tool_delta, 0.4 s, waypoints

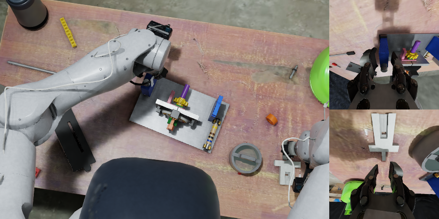R 387 1249 66, 0 100 0, -100 0 7, 30. L -38 1183 296, 1 100 2, 92 0 -38, 37. Camera 1303, 0 99 15, 100 0 0

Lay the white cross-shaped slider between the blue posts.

R500500500500500500499 L501498471500500500499
